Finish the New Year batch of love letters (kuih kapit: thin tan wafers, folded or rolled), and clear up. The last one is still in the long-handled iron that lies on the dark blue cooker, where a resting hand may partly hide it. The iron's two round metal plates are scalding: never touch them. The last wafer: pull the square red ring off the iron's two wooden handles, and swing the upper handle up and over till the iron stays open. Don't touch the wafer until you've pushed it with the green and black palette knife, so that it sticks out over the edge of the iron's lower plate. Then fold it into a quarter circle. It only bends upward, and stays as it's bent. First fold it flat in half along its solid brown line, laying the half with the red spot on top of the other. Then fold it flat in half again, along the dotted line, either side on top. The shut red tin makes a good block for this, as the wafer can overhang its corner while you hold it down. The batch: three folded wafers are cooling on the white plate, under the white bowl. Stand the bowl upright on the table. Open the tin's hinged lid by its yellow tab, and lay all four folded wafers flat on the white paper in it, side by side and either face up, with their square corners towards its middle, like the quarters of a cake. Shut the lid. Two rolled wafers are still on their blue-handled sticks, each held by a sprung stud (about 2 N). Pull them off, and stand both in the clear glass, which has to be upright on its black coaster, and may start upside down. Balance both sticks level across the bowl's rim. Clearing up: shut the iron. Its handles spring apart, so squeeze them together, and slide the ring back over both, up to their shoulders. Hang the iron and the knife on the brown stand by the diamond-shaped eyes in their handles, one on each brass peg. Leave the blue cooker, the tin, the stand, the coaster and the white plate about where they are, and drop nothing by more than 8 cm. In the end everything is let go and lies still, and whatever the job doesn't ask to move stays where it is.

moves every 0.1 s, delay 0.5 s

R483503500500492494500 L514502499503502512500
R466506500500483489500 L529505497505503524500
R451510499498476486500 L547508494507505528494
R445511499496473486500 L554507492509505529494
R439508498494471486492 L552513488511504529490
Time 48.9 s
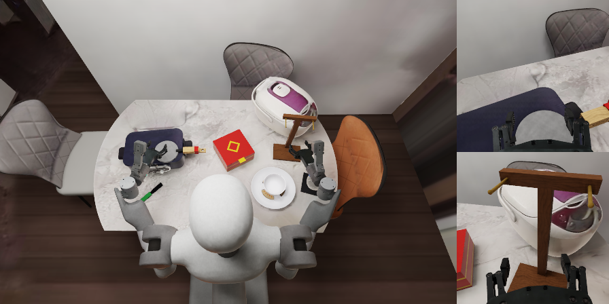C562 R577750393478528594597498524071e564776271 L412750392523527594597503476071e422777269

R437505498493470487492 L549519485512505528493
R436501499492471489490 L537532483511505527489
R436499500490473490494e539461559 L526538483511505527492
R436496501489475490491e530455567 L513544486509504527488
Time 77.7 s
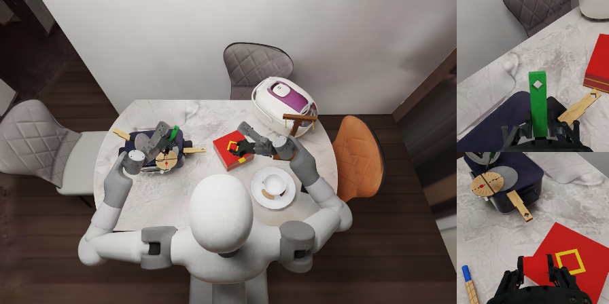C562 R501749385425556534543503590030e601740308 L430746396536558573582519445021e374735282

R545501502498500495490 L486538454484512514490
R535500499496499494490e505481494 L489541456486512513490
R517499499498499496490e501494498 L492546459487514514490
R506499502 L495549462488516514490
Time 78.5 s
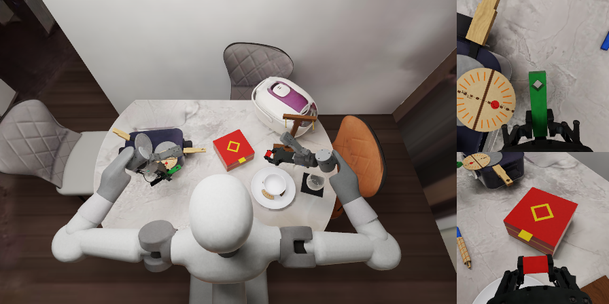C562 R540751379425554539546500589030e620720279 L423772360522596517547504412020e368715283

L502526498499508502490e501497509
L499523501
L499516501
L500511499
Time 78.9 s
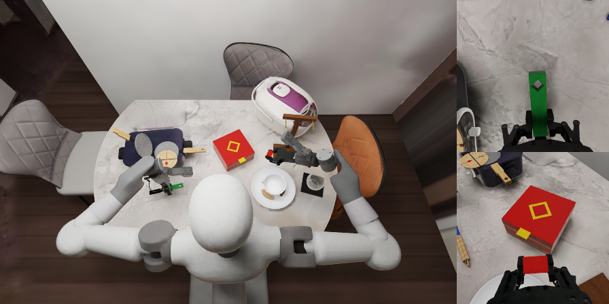C562 R541752379426555539546500589030e620720279 L424792350507600502517501401020e370719288

L500505499500500500521
L500503499500500500521
L500501499500500500516
Le499493503
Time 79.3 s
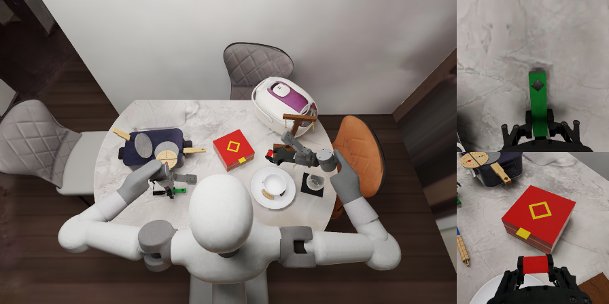C562 R541751379426555539546500589030e620720279 L424801349505600501510501400020e370719291

Le499493503
L498499502
hold
hold
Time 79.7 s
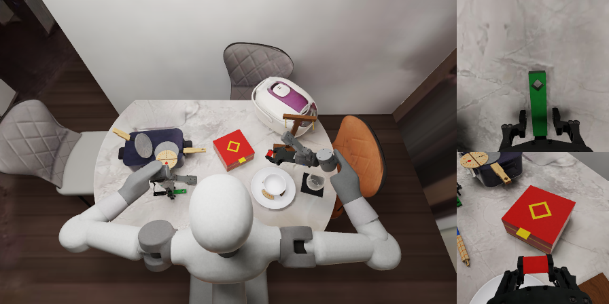C562 R541751379426555539546500589030e620720279 L424802349505600502510501401038e371720291

hold
L500485501
L500470501
L503470510508507494500
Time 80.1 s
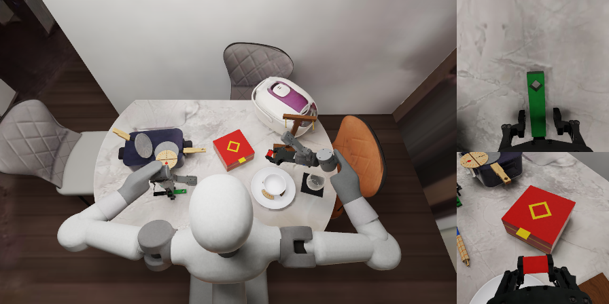C562 R541751379426555539546500589030e620720279 L424802349505600501510501400040e370718291

L507479516516513488500
L508489519521513485500
L509495521522513484500
L506499517523512485494
L502500513523510485494
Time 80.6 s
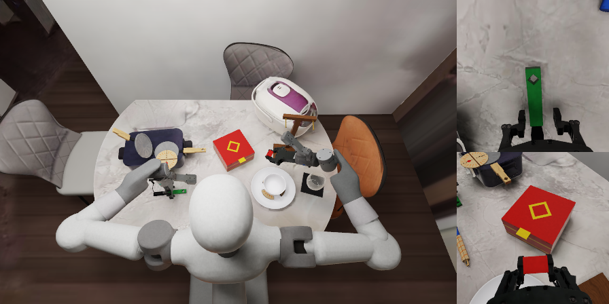C562 R541751379426555539546500589030e620720279 L426794351509599505505504400040e369715287

L496500505523510486493
L491499502524509486500
L485497497524508488495
L480496494525507490500
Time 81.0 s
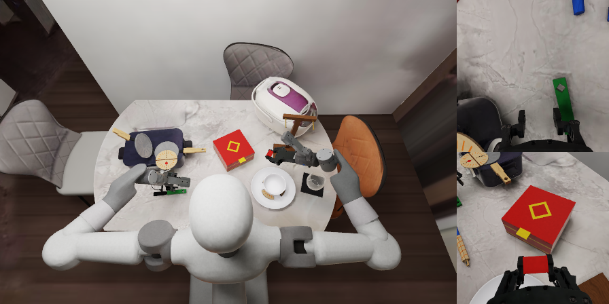C562 R541751379426555539546500589030e620720279 L430789359533590529491534406039e367709276

L476492494527504492500
L473490495528501494500
L473488498528496497500
L474487501528491500500
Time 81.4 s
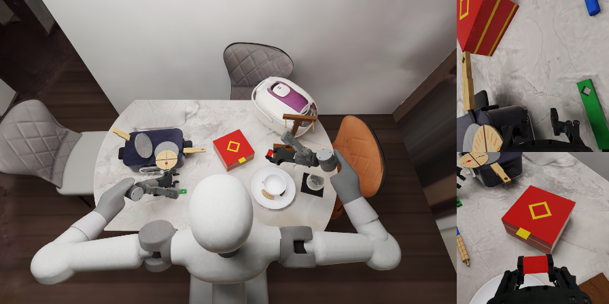C562 R541751379426555539546500589030e620720279 L429786364559560554489572432031e367703267

L481490504525485502500
L486492505523481502500
L497498501512490500500
L503504498
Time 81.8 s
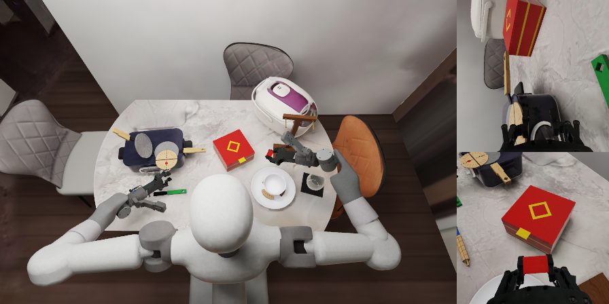C562 R541751379426555539546500589030e620720279 L419779364565525572497595470029e368703266

L501502499
hold
hold
hold
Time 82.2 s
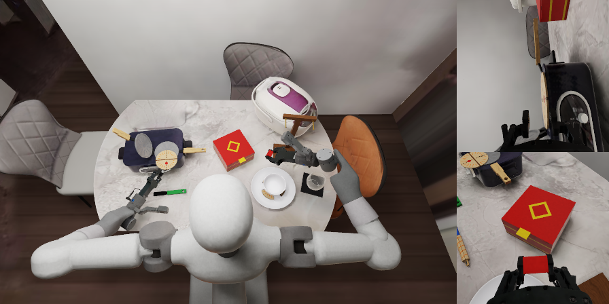C562 R541751379426555539546500589030e620720279 L413774366548501588498600500029e367706269

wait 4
L504505507
L508509514
L510506519
L510501522
L508498519
L506498515
L502498509501499500471
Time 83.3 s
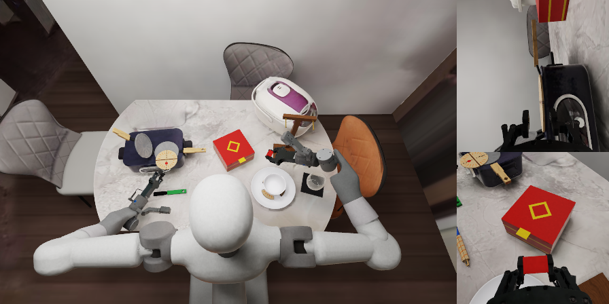C562 R541751379426555539546500589030e620720279 L415777368548502588498600499029e367708271

L501497504501499500471
L500497502500500500483
hold
hold
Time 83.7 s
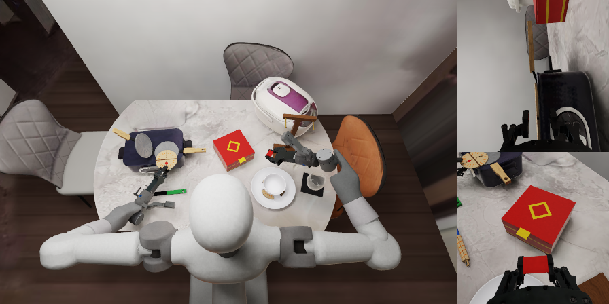C562 R541751379426555539546500589030e620720279 L418778374548502588498600499029e367712274

hold
hold
hold
hold
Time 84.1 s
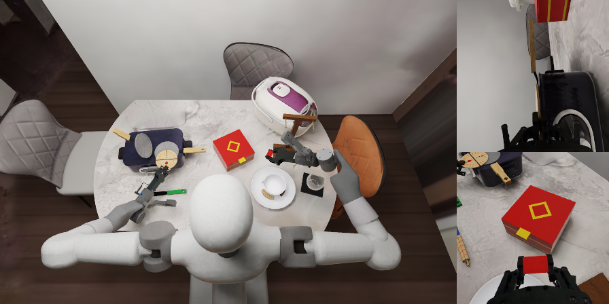C562 R541751379426555539546500589030e620720279 L419778375548501588498600500003e367713275

L500485500501500499498
L501471500502501498498
L521463503504505493498
L540463505504508488498
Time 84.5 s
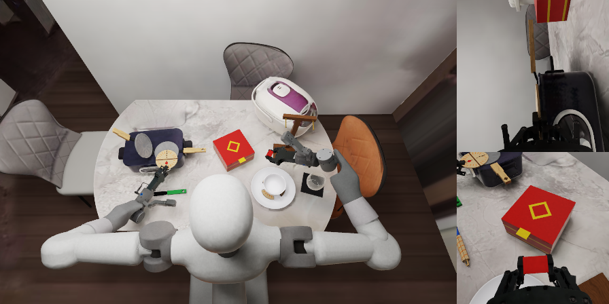C562 R541751379426555539546500589030e620720279 L419778375548501588498600499003e367712275

L553468507499508488498
L556472509494507491498
L559476511491507493498
L560480513489507494498
L561487514485507495498
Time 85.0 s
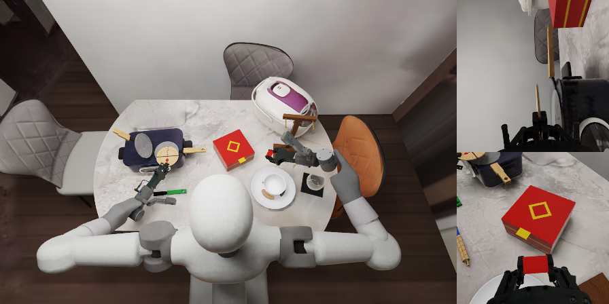C562 R541751379426555539546500589030e620720279 L424767375552496586505600501003e367710273

L562491515483507496498
L562498514480506500498
L562504512478505503498e512527540
L560504508480504507498e518528547
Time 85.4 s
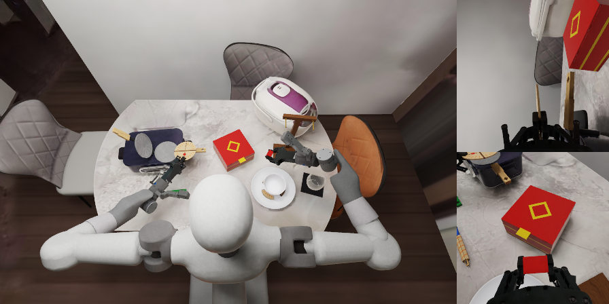C562 R541751379426555539546500589030e620720279 L446759379559500581516598488003e368712277

L556505504481502510498
L547499503487501511498
L537492505494500510498
L519494504498499506498
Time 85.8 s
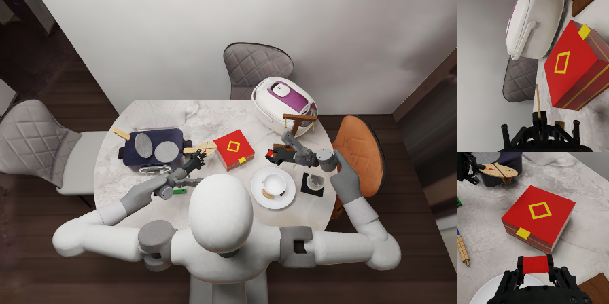C562 R541751379426555539546500589030e620720279 L471760384565523572515589458003e370719289

L508496502
hold
hold
hold
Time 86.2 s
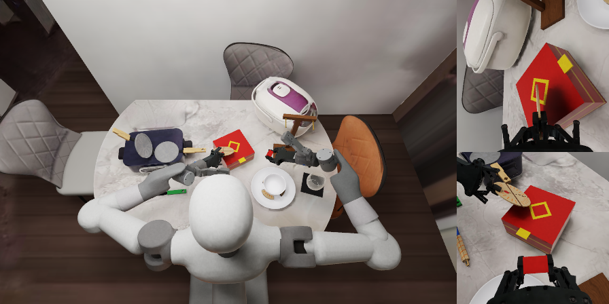C562 R541751379426555539546500589030e620720279 L492763385559552562500577436003e380726308

hold
hold
hold
hold
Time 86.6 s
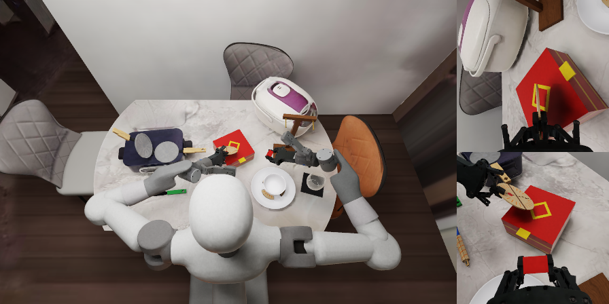C562 R541751379426555539546500589030e620720279 L494762386558553562499577436003e383727313

L500505499
L500511498
L501512497494498499498
L501509498489497499498
L502502501485494499498
L501499503482492499498
L503497504482493498498
L502498506482492497498
L501499506482492496498
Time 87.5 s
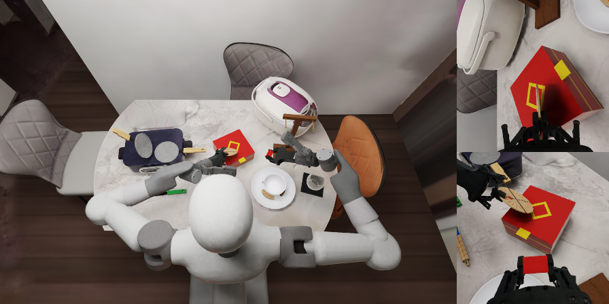C562 R541751379426555539546500589030e620720279 L494766385557557559501572430003e384728315

L501500506482492496498
L500501507482492496498
L501501507482492495498
L499502508482492494498
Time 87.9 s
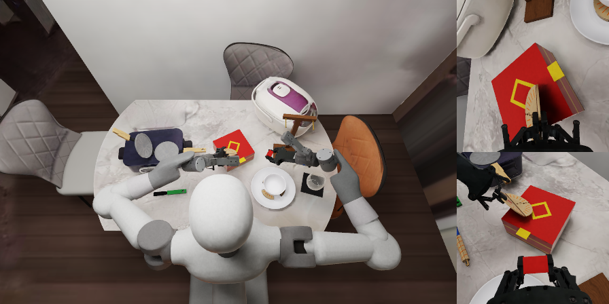C562 R541751379426555539546500589030e620720279 L494767385552570549509553416003e388728320

L499503508482492494498
L498505509481491494498
L498505509482491493498
L497503509482492492498
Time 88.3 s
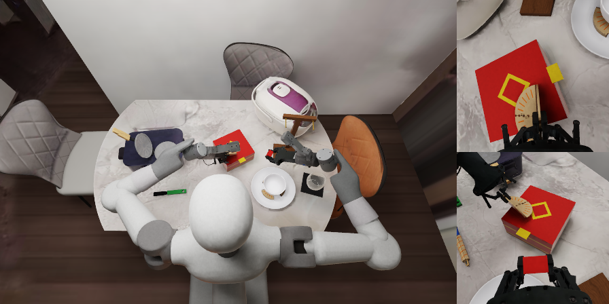C562 R541751379426555539546500589030e620720279 L494768387551579535521527406003e394728325

L497503507482492492498e505495506
L496502508482491491498e504494505
L494502509483491492498
L494503507483492491498
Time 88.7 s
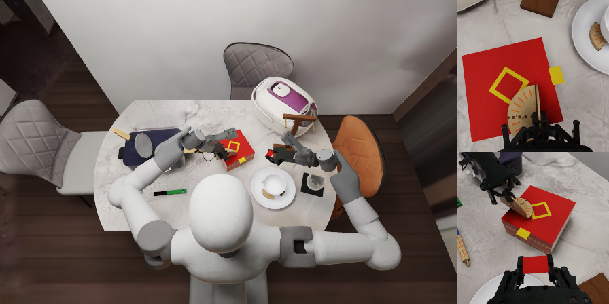C562 R541751379426555539546500589030e620720279 L494770390554582519534500406003e398729329

L496502506483492490498
L495504506483492489498
L495505505484493489498e504496504
L495506505484496489498e508490508
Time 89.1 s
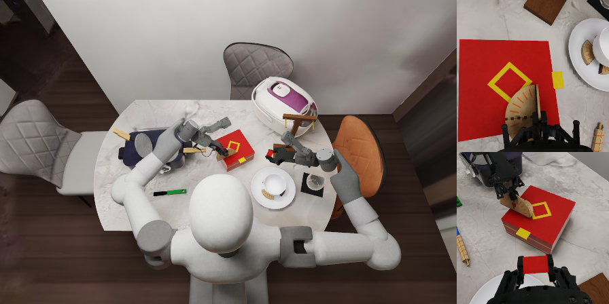C562 R541751379426555539546500589030e620720279 L492771393563578503544468416003e401728331

L494506507484499490498
L496505506487499492498
L497505505490499494498
L498503503495500496514
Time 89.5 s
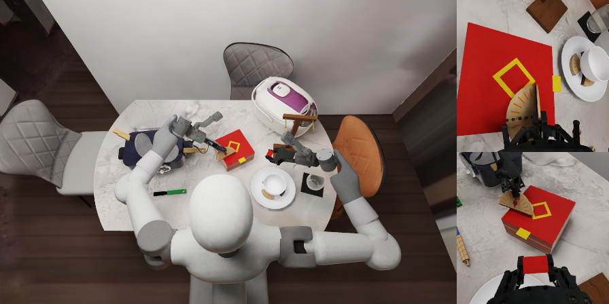C562 R541751379426555539546500589030e620720279 L491772395573568493545445430003e404728332

L499502502499500499514e504490505
L500500501500500500511e500491502
L497502501
hold
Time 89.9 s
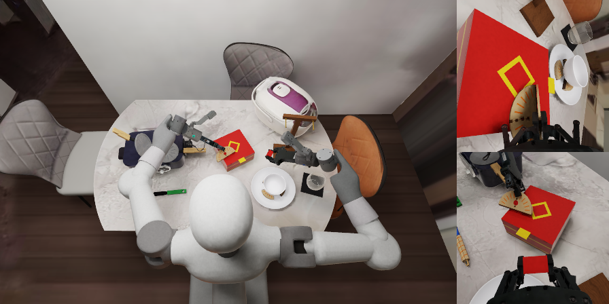C562 R541751379426555539546500589030e620720279 L490773397582555482537426444003e409726336

hold
hold
L488492502
L476484505
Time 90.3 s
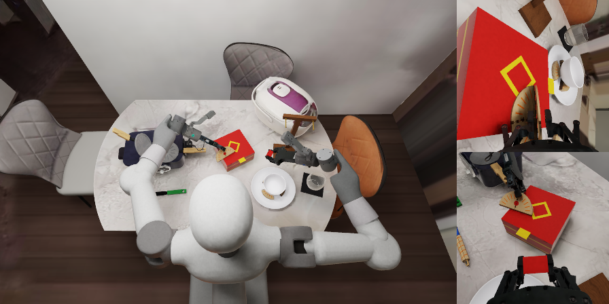C562 R541751379426555539546500589030e620720279 L489774397583553480536424446015e411723338

L478480507503491491500
L487481504507482481500
L486475493509478480507
L484465487510477482507e444522435
L475457479511476488512e445504427
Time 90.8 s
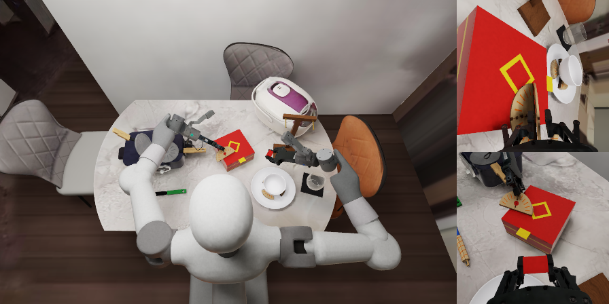C562 R541751379426555539546500589030e620720279 L487772397583552479535423447015e409724336

L467461471509474494508
L464472464505472498513
L465488459500471500509
L480514462495471498513
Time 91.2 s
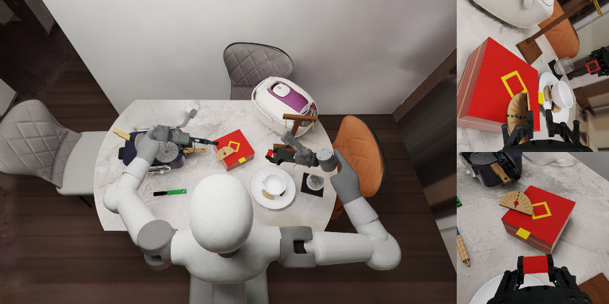C562 R541751379426555539546500589030e620720279 L481761400594532508531421447019e392730321

L495532468491472495509
L515547475489475489507
L526550483490476484500
L535548487492478480500
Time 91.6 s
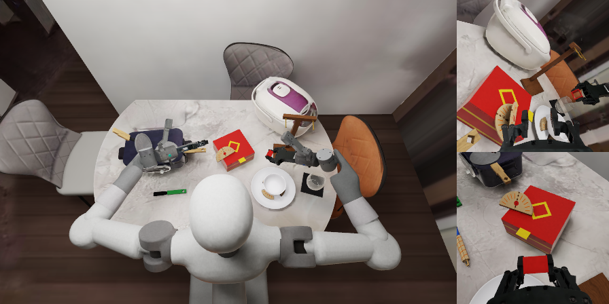C562 R541751379426555539546500589030e620720279 L467746390585520548545424454034e373726292

L537544491494478478500e537584510
L533538494496479476500e548584500
L527533495497478475500
L517523495500478477500
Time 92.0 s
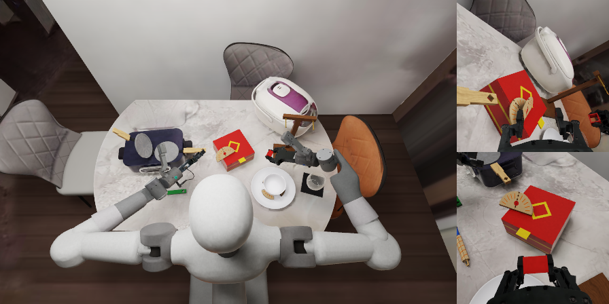C562 R541751379426555539546500589030e620720279 L465757382560519578550416481045e370722280

L513516493502479477500
L506511495501488486500e540530475
L502508497499496496500e516511484
L497504499
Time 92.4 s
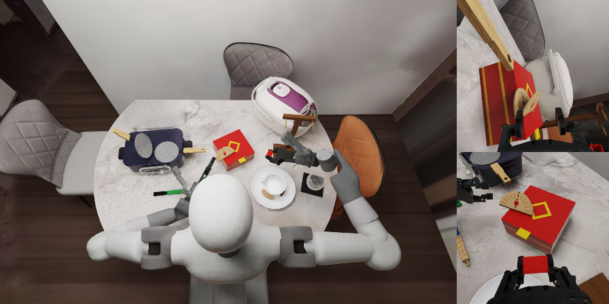C562 R541751379426555539546500589030e620720279 L477772380536508593524403499046e384752283

L498502499
L498502499
L499501500
hold
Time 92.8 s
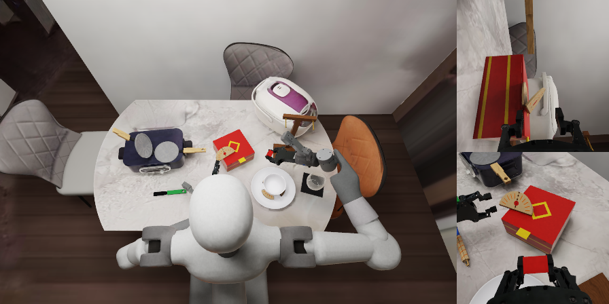C562 R541751379426555539546500589030e620720279 L481777378516499599500400499046e403769276

hold
hold
hold
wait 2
L501500510500497500500
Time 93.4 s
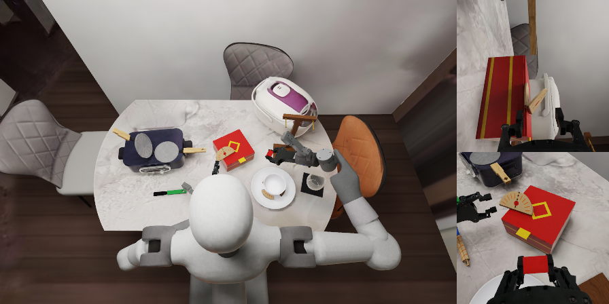C562 R541751379426555539546500589030e620720279 L481777378516500599500400500046e405770276

L503500520500493500500
L504499525500495500500e526513505
L504499525e521509501
L499502519
L500501514
L501501508500500500490
L501503503500500500490e508503493
L501505500500500500482e508504489
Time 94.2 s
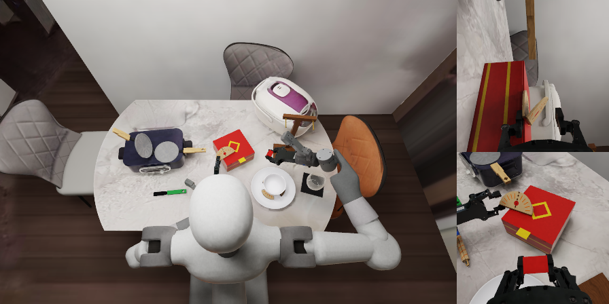C562 R541751379426555539546500589030e620720279 L482777386510500599500400500046e411773278

L499509499499500499488
L500508499500500500482
L500508499500500500487
L501507499500500500485
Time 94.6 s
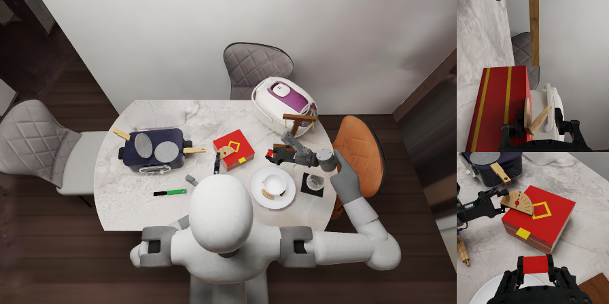C562 R541751379426555539546500589030e620720279 L483777391510500600501400500040e414774279

L500506500500500500491
L500504500500500500489
L500502500499500500494e503501494
L500501499499501500495e503501494
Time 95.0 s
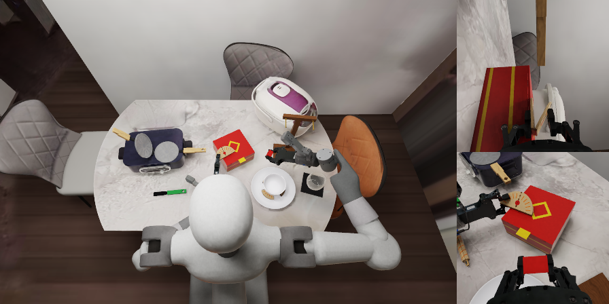C562 R541751379426555539546500589030e620720279 L483780391509500600500400500019e416775276

L500501499500501499495
hold
hold
hold
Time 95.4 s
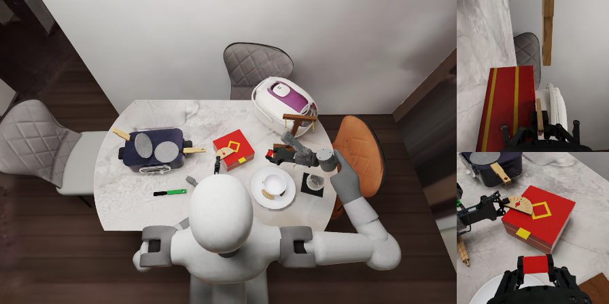C562 R541751379426555539546500589030e620720279 L482781391509500600500400500006e416775276

hold
hold
hold
hold
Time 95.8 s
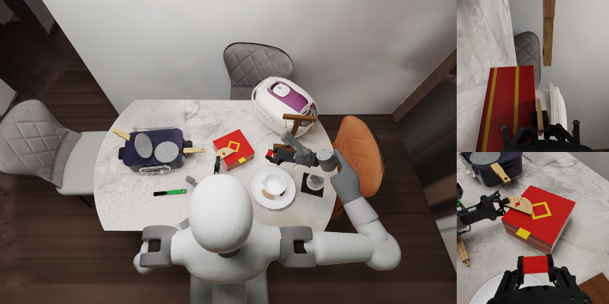C562 R541751379426555539546500589030e620720279 L482781391510500600500400500006e417776274

L501487500500503503495
L501475500500507505495
L503471503501517511495
L505476505501525516495
L504480509502527519495
L504480512502526519495e462469522
L505482515502525519495e472471525
L506482516502525518495
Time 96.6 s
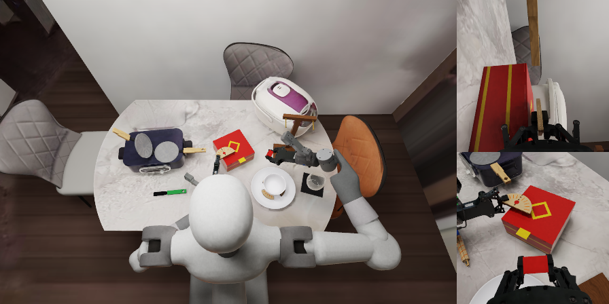C562 R541751379426555539546500589030e620720279 L483777390518502598505400501006e411773277

L505484519502526519495
L505484521502525519495
L506484522502525518495
L508485520502526518495
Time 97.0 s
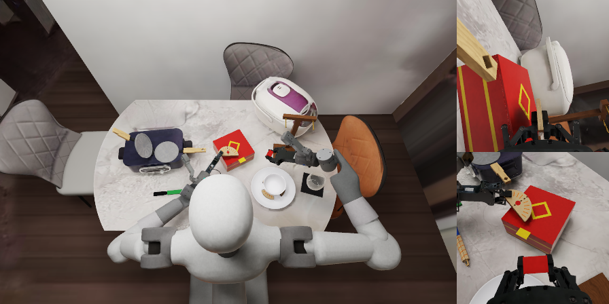C562 R541751379426555539546500589030e620720279 L488771393554511584530405494006e393761286

L508484520502526518495
L507483519501525518495e525472555
L504487514501514510495e518483533
L502491509502503502495
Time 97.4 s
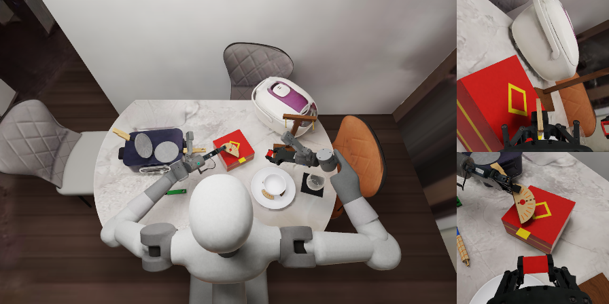C562 R541751379426555539546500589030e620720279 L492767398579531553550417475006e390749303

hold
hold
hold
hold
